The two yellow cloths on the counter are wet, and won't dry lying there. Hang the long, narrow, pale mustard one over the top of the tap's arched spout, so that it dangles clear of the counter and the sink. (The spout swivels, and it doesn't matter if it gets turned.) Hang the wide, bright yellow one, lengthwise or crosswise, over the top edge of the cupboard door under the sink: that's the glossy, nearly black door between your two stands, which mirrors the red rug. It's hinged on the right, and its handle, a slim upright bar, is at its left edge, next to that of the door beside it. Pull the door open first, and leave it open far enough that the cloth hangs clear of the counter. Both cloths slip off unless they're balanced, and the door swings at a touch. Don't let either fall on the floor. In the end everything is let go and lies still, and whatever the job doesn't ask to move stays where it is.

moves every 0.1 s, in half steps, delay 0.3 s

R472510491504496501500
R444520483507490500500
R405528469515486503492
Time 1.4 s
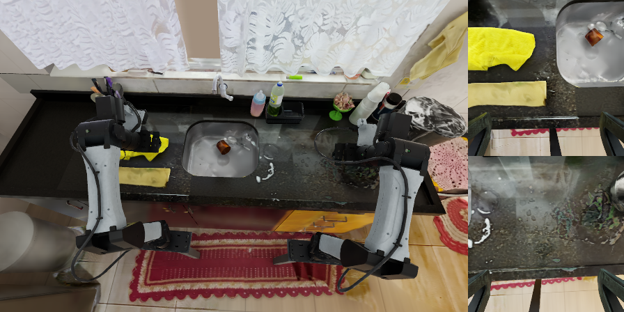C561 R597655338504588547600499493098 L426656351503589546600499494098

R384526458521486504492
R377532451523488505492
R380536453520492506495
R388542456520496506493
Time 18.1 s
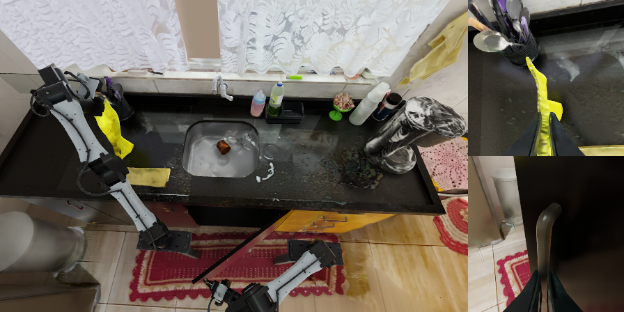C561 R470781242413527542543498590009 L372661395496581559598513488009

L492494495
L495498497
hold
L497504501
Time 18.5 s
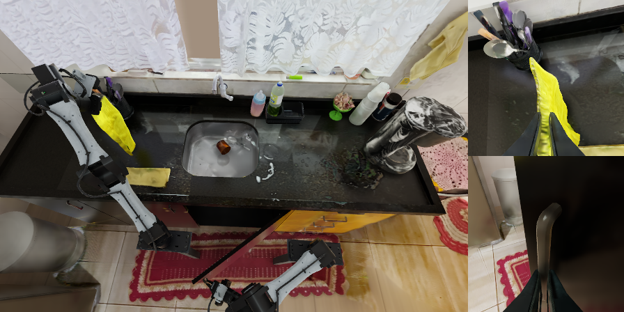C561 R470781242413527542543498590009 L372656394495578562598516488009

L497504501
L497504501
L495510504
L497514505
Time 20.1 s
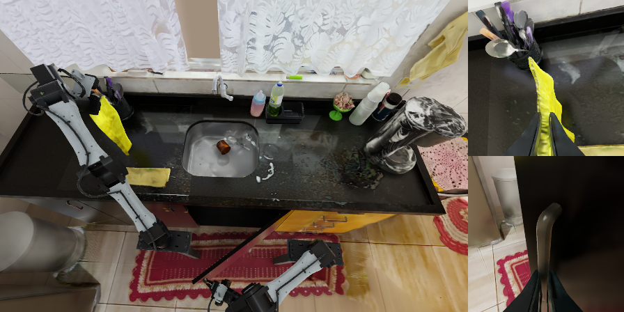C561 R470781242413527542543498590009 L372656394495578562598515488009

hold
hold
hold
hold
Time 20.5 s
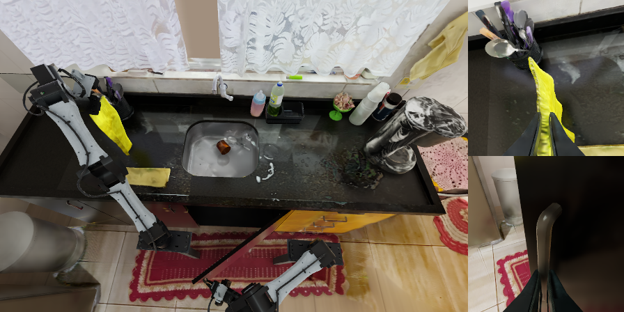C561 R470781242413527542543498590009 L372656394495578562598515488009

hold
hold
hold
hold
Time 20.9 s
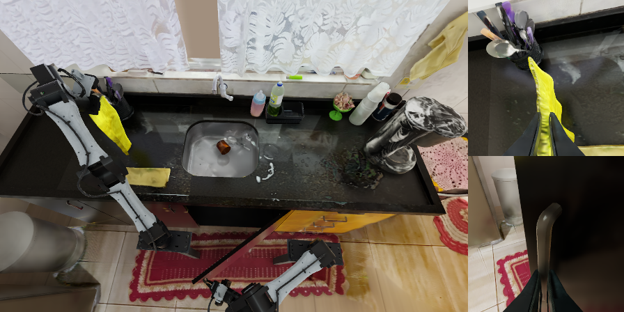C561 R470781242413527542543498590009 L371655394494578562598516489009

hold
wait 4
L531498501500504500493
L561498502498506499493
L611490498496508499493
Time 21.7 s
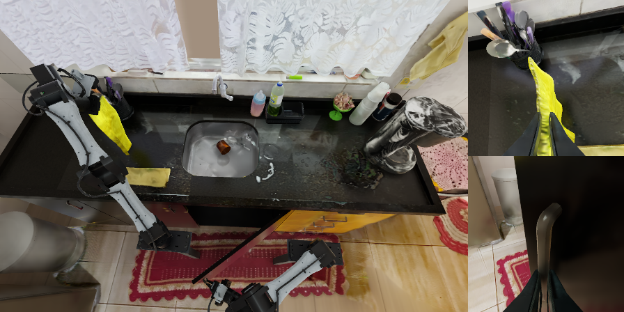C561 R470781242413527542543498590009 L371655394494578562598516489009

L650466497500512500493
L664456495503512502493
L657460493503508502493
L651472491500506500493
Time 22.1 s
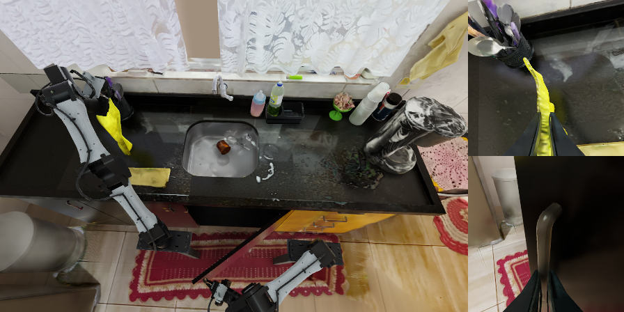C561 R470781242413527542543498590009 L384659396499581558598514483009

L646480493498504499493
L643482493498504499493
L642480490498504499493
L641480478498502499493
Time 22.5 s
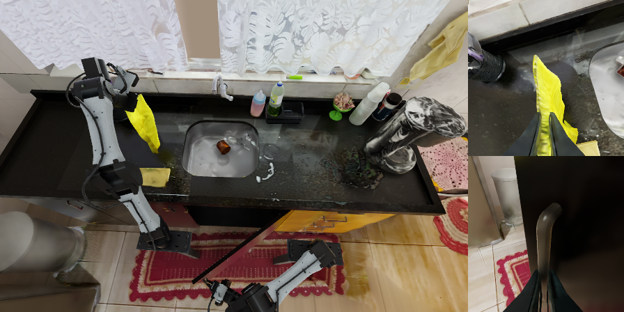C561 R470781242413527542543498590009 L412655397504581558595514473009

L639474469500502500493
L635470454503502499493
L629466441507504500493
L623466425508504498493
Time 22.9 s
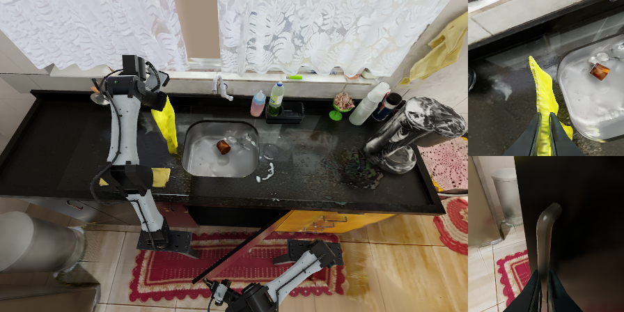C561 R470781242413527542543498590009 L435656397509584554593512466009

L618474415507504500493
L613482411506504499493
L612490413506504499493
L607490412506504499493
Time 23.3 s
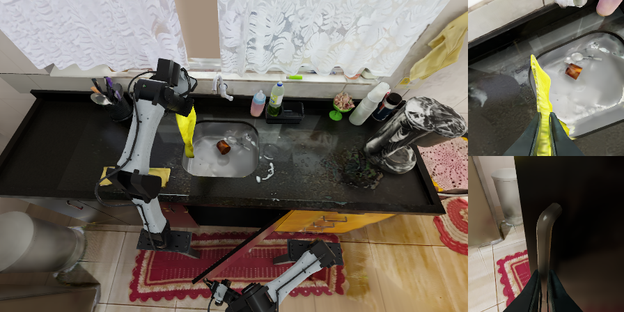C561 R470781242413527542543498590009 L460654388513584553590512459009

L606490411506504499493
L598490404506502499493
L591492397504502501493
L577494386504502501493
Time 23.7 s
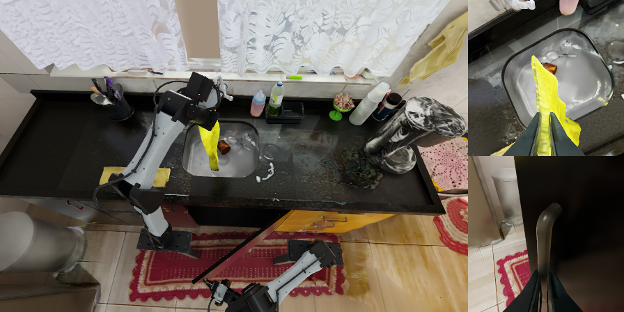C561 R470781242413527542543498590009 L482654374518584552586512451009

L566492381506504499493
L551490371507504497493
L541488367507504497493
L534488364505504496493
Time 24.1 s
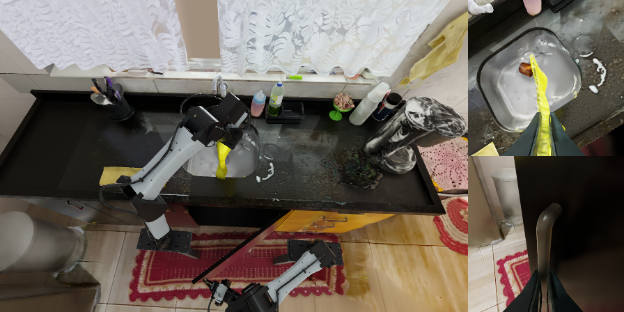C561 R470781242413527542543498590009 L504655354522584550581513442009

L531490368505502496493
L527496367504502498493
L524498368505502496493
L516498369507504493493
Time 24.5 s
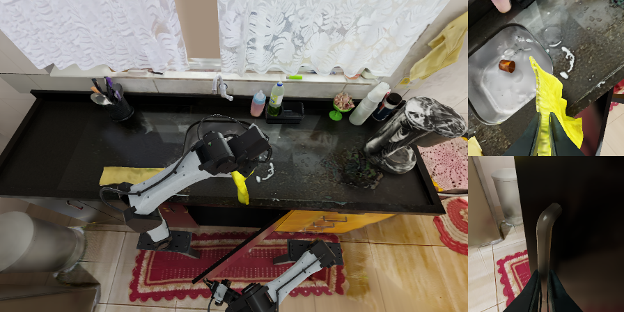C561 R470781242413527542543498590009 L513654333526584548575514435008

L509498370508504488493
L488504368509504487493
L471506369509506482493
L456502373510506478493
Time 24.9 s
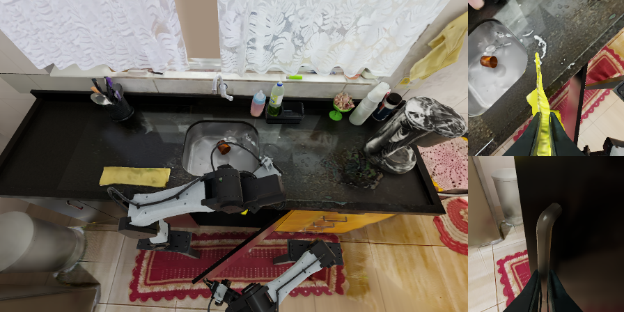C561 R470781242413527542543498590009 L520655307531584546569514429008

L453498378509504475493
L455510382509506472493
L456526388509506472493
L461554413505502477493
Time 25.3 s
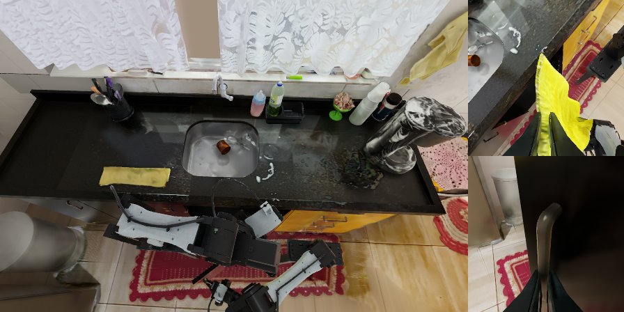C561 R470781242413527542543498590009 L516658278541580543559512420008

L466574435499498483493
L474594471494492491493
L477604492491492496493
L478610512487492501493
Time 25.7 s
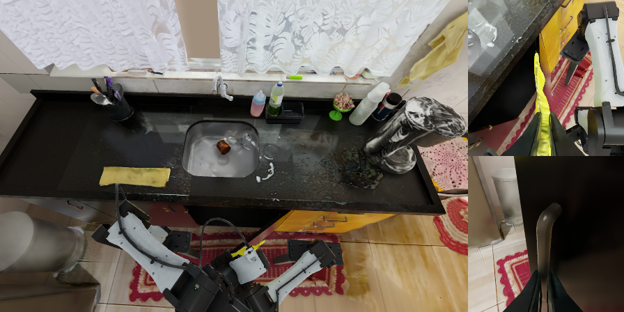C561 R470781242413527542543498590009 L510668258551576540554509416008

L474616519487496506493
L465616532486498510493
L459612548487498513493
L446590568490500512493
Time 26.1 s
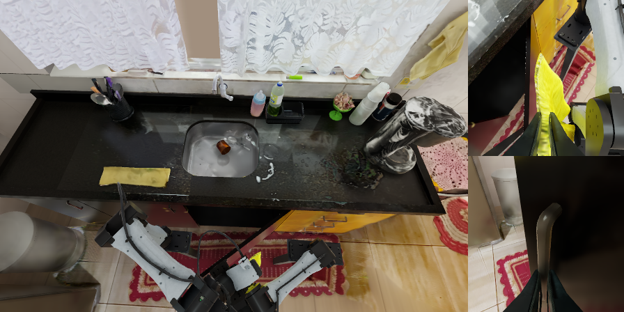C561 R470781242413527542543498590009 L509687255550578536556503417008

L437570578493502510493
L429548587495504508493
L429538590497506508493
L429542590495508511493
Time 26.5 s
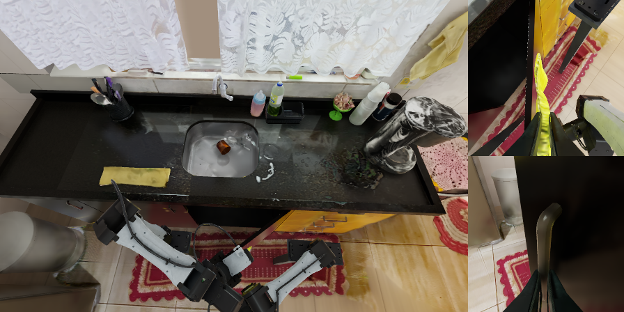C561 R470781242413527542543498590009 L502704265545583532559500419008

L433552585496510514493
L435570574494510517493
L438584565494514520493
L443600554491514521493
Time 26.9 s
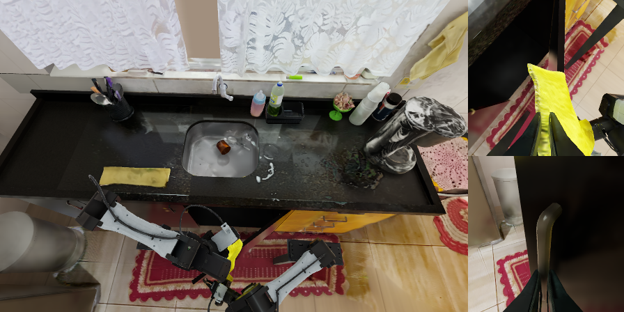C561 R470781242413527542543498590009 L492709280542586530561498421008

L448608543490516522493
L455614525490516522493
L460618514489516524493
L463608502487514523493
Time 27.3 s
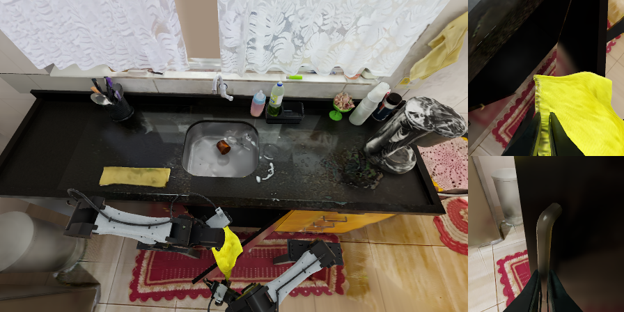C561 R470781242413527542543498590009 L485722292536590526562498422008

L466594497489512521493
L473568494490510515493
L474552492492508512493
L476532494496506507493
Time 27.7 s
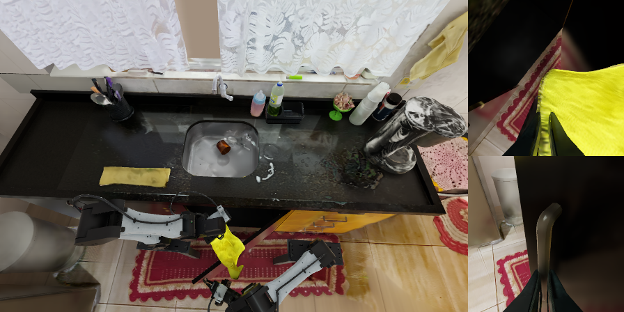C561 R470781242413527542543498590009 L483737295529593521560500420008

L477520495497504505493
L478512497
L479512499
L481512497
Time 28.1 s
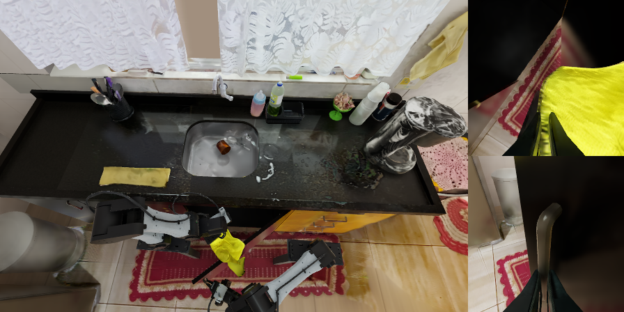C561 R470781242413527542543498590009 L482743295526595517557500418009

L479512496
L482508498
L491504499
hold
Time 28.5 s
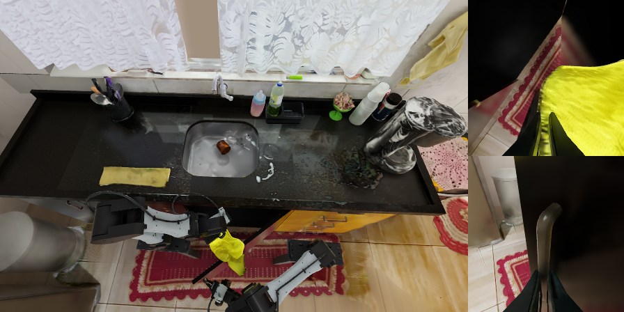C561 R470781242413527542543498590009 L481744295525595517557500418009

hold
hold
hold
hold
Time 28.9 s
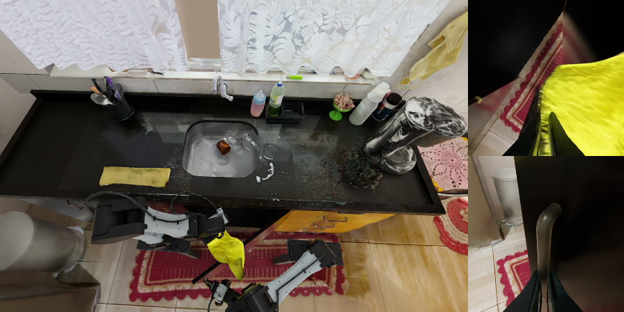C561 R470781242413527542543498590009 L479745294524596516556500417009

hold
hold
hold
L500500500500498500532
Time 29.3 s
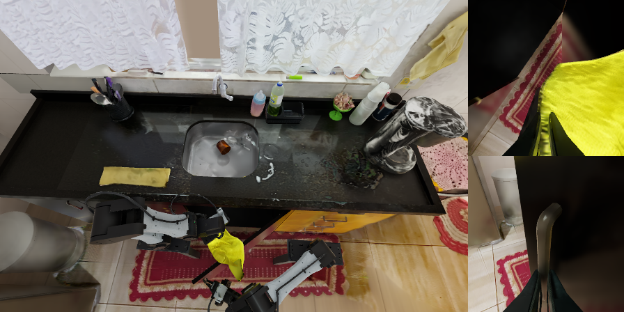C561 R470781242413527542543498590009 L479745294524596516556500417009

L500500500500498500532
L500500500500500500521
hold
hold
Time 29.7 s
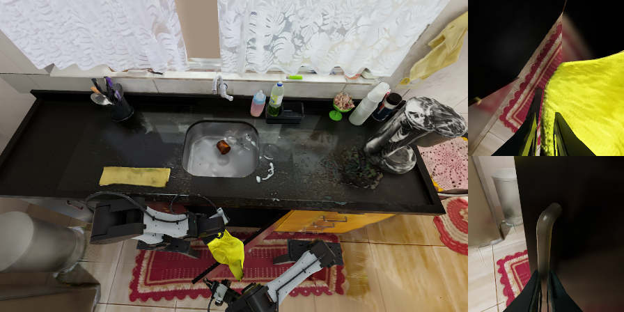C561 R470781242413527542543498590009 L479745294524596516556500417028

hold
hold
hold
hold
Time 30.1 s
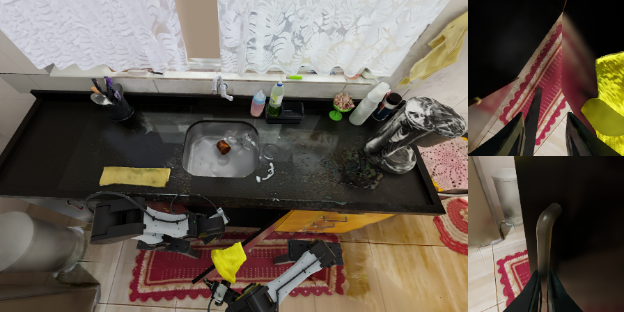C561 R470781242413527542543498590009 L479745294524596516556500417039

hold
hold
hold
hold
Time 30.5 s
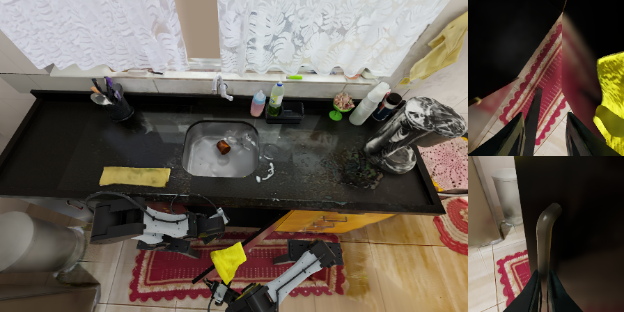C561 R470781242413527542543498590009 L479745294524596516556500417039

hold
hold
hold
hold
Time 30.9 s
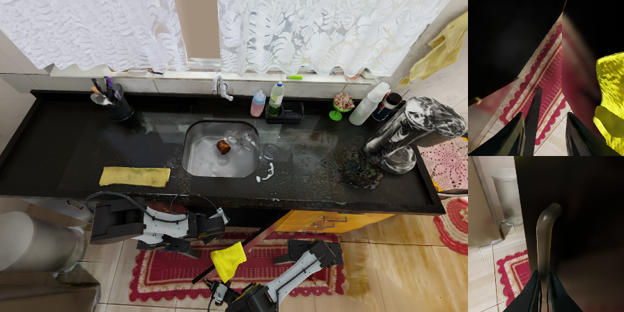C561 R470781242413527542543498590009 L480745294524596516556500417039

L499450502
L498402503
R499500497500500500514 L518358509501498491500
R499500494 L543338514504500483500
R501500491500500500507 L531342518502502487500
R503504478497492498500 L521346523502502489500
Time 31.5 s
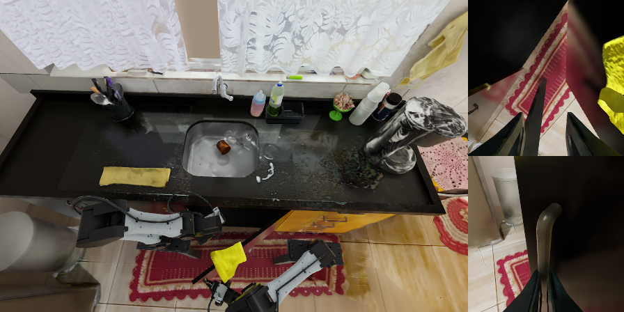C561 R470781242413526543544498590011 L475734294519597516557502418039

R512504474495492497500 L509366542500486488500
R520504473496490495500 L502386559497472486500
R536508466494488494506 L487418578493452486500
R550512461494486491506 L480440590490438486500
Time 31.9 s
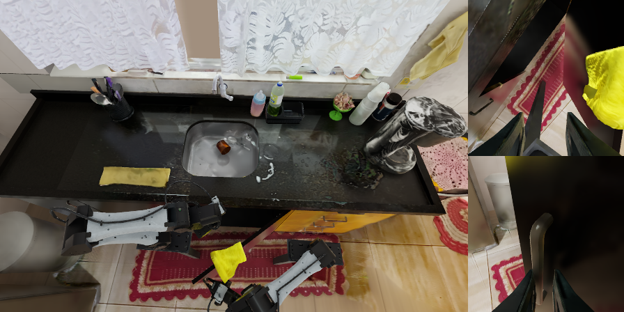C561 R471779243415523547548497588019 L476712297521596517560501420039

R562516442493486493516 L470460597488430485500
R565514426490486493514 L465472601485426486500
R561514421488488497515 L454478599487422484500
R554510428484490499508 L448480598488422482500
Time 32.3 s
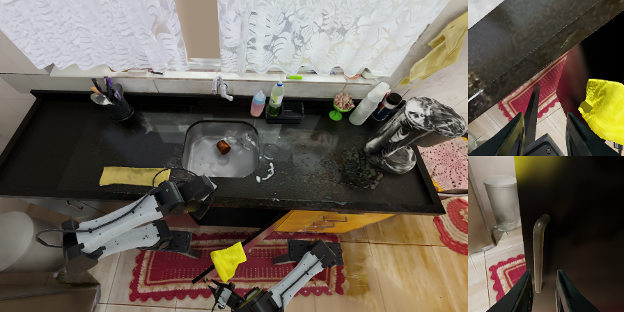C561 R476777240416522549549494587027 L472700312521595521581495442039

R538512449483492501507 L431484591491420480500
R527516463481494500500 L419486588493418478500
R515520477485494497500 L404490578493418478500
R506522483483492496500 L396492575494420480500
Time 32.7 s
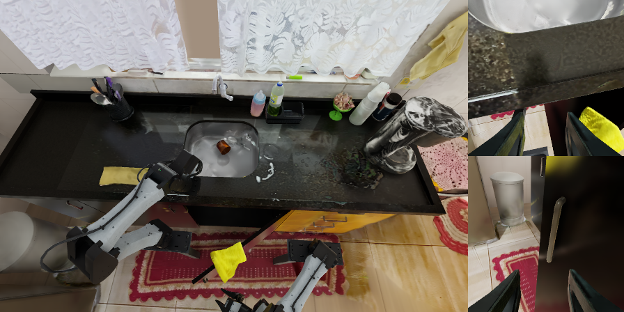C561 R486776228414522547546492588047 L459699330515596524599487491039

R502522482484490495500 L390494562495420478500
R502524482488490492500 L388496554495420478500
R500524481488490492500 L382500535495422478500
R500524481489488491500 L377504524496424476500
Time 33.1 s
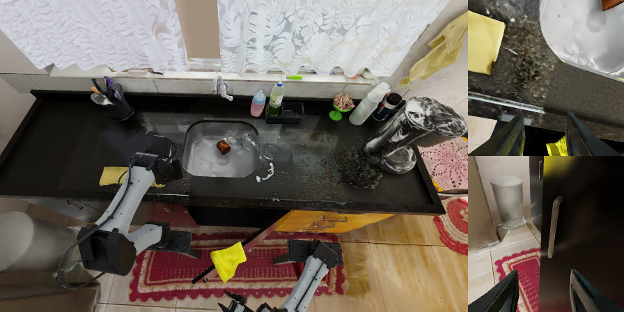C561 R488775228415521548548494588048 L442700340511596525592480533039

R500524481489488491500 L374508503496426476500
R499522483492488490500 L373510493496430476500
R500518488494490491500 L374512485496432476500
R500514493497494493500 L373512482498434477500
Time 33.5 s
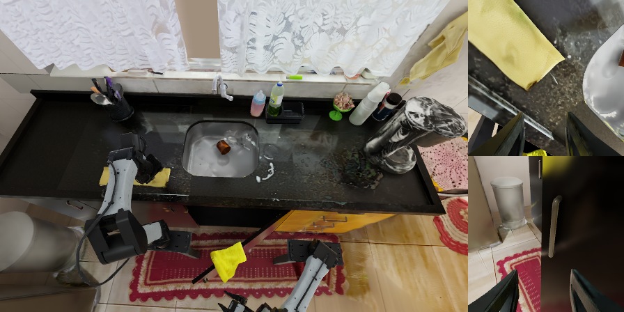C561 R488776228415521547548496588048 L420703343509596525565475572039

R502510497 L388510484499442480500
R502506501 L401508490499450483500
R503502502 L429502499502464487500
R502502504 L447498504502472489500
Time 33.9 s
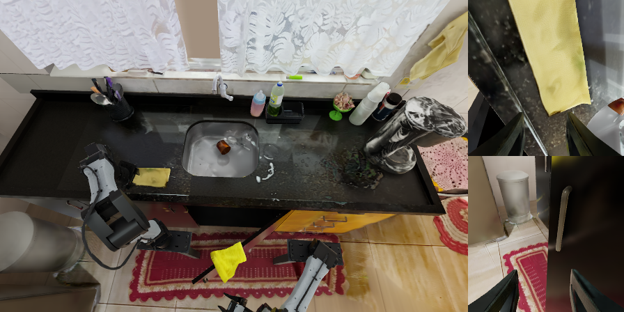C561 R488778225414526543544498590048 L395708337510597524523474594039

R502502504 L470494509503484495500
R502500504 L483492511502492497500
R502500504 L490492512502496497500
R502500504 L490492512
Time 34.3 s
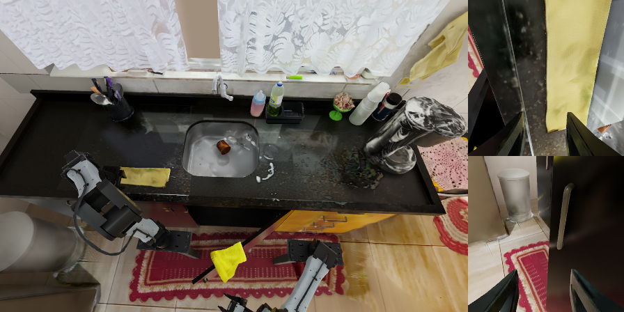C561 R488778225413527542544498590048 L386709335510596525507474596039

L491494511
L492494509
L496494507
L498496503
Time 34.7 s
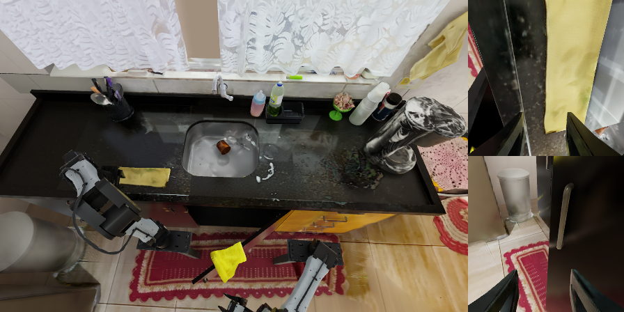C561 R488778225413527543544498590048 L385709335510596525505474596039

hold
hold
hold
hold
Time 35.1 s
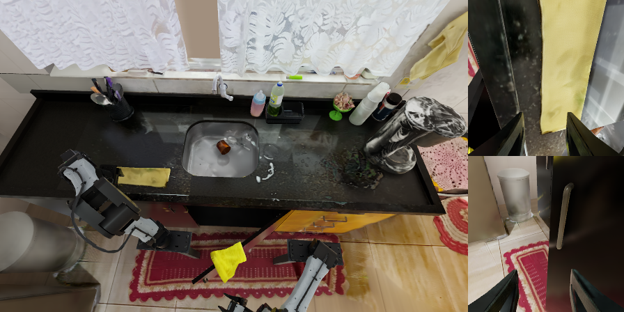C561 R488778225413527543544498590048 L384708337511596527504473596039

hold
L503522507
L504544512
L513578516
L528606511494500494500
L536594507493502493500
L533570500493502493500
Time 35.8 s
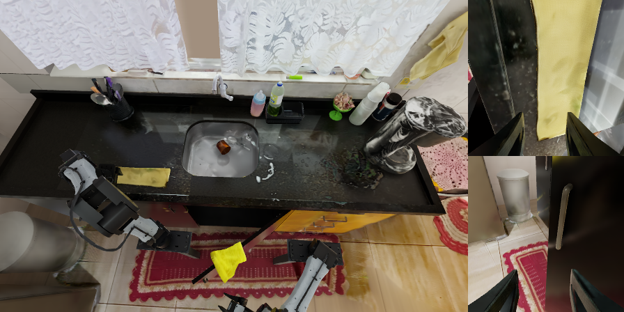C561 R488778226414526543544498590048 L382712339508595529503470595039

L525552498495502497500
L523548498
L525546495493502496500
L523540494493502496500
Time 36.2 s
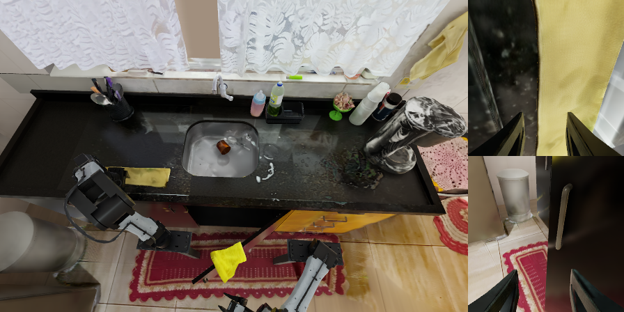C561 R488778226414526543544498590048 L383723341509595529502471596039

L522530493495504497461
L522522493495504497461
L522518493497504498486
L520518491497504498493
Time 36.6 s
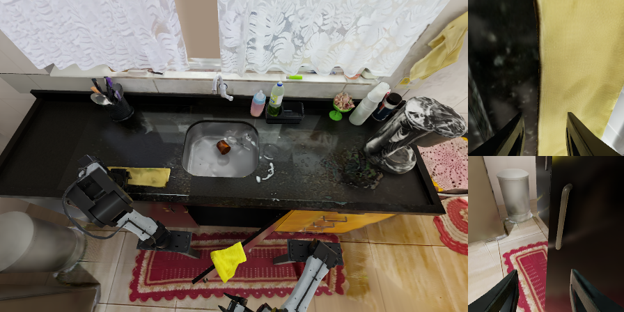C561 R488778226414526543544498590048 L384727342510595528502471596027

L522516493497504498493
L520516491495504497493
L516512494
L510508495
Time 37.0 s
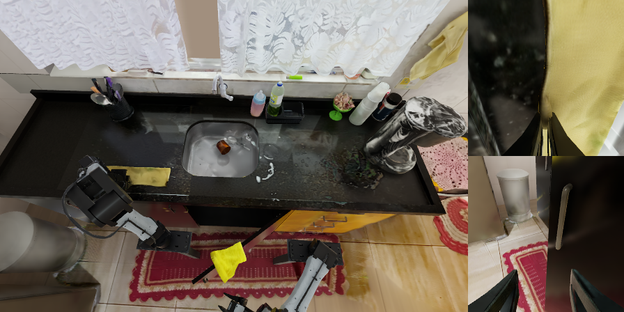C561 R488778226414526543544498590048 L385728341510595528502472596008

L510508495
L508506495
L508506495
L508504495
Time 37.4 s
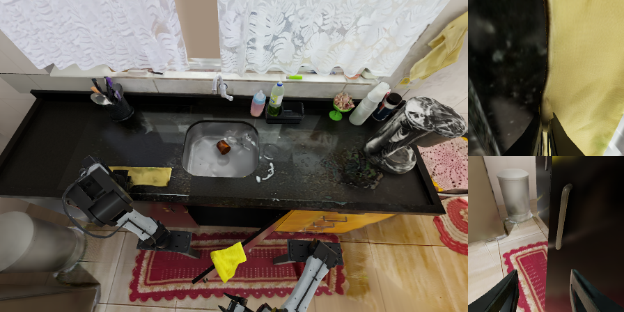C561 R488778226414526543544498590048 L386729341510596527503472596008

L505504496
L505504496
L504504498
L504502498
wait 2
L501482498
L501460498
L501426503
L491396513506500506493
L474360540525498516493
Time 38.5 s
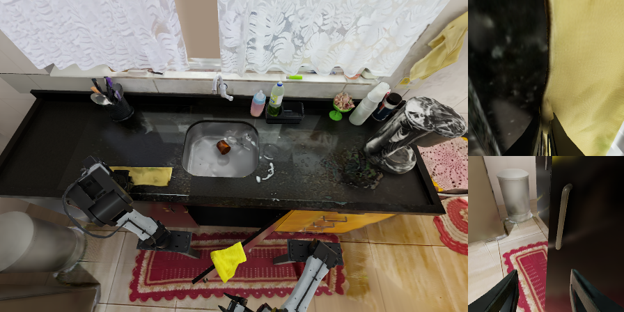C561 R488778226414526543544498590048 L387729340512596526503474596008

L467334557542496520493
L479322561552494515493
L493316562559494512493
L510314566563496510493
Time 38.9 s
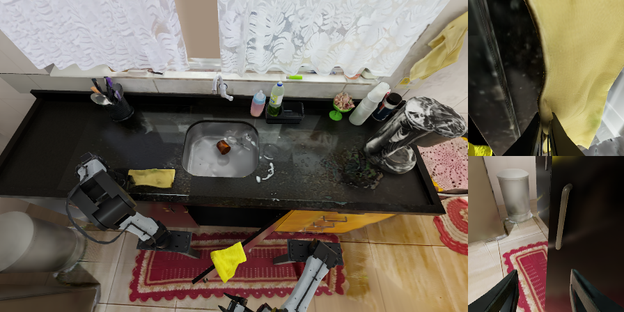C561 R488778226414526543544498590048 L391716339517596524503475597008

L523310567564496508493
L544316572566498505493
L561322571568500502493
L578332570568500499493
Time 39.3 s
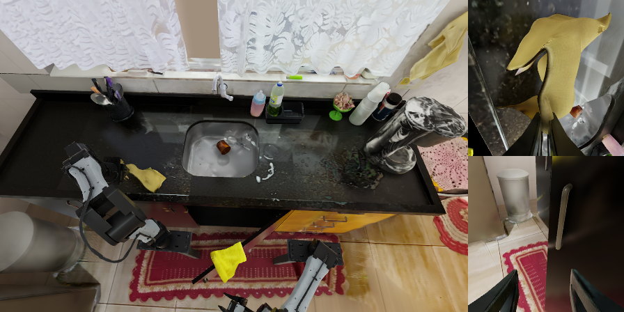C561 R488778226414526543544498590048 L393697345515589543503456590008

L590338566567500496493
L602350559565500492493
L608368551558500488493
L610384548551498483493
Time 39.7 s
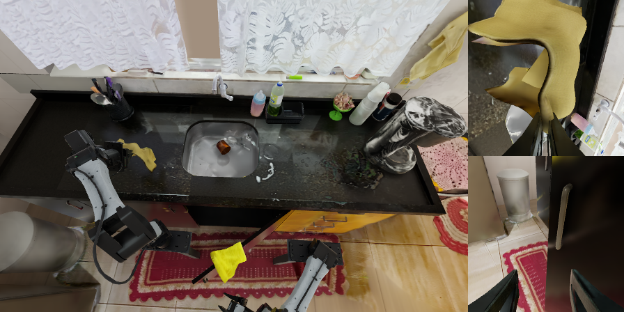C561 R488778226414526543544498590048 L406673359515569571507428569008

L604392546548494486493
L600400544548490486493
L593404544549488487493
L590412545549486487493
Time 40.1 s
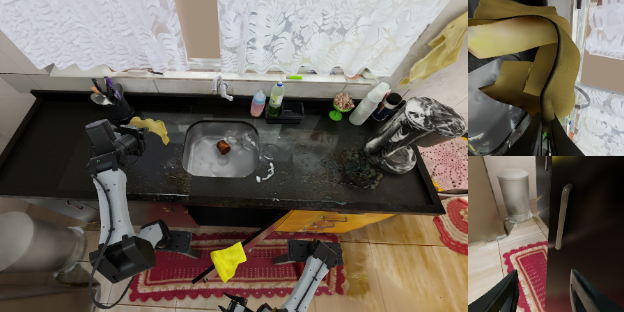C561 R488778226414526543544498590048 L425657368523546586509411546008

L586416547548484486493
L588426552548484486493
L584436557546484485493
L583440564549486487493
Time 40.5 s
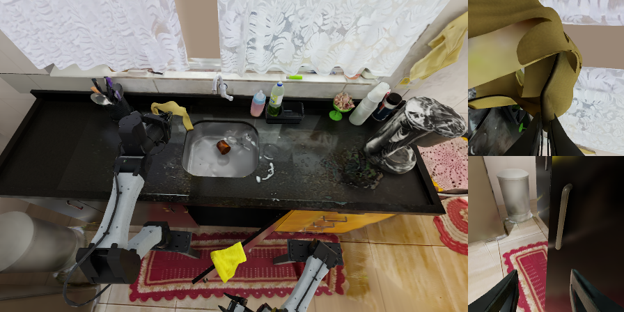C561 R488778226414526543544498590048 L449645377531520593505402519008

L579438569554488487493
L566446586543486490493
L556448601532486495493
L530426603530486494493
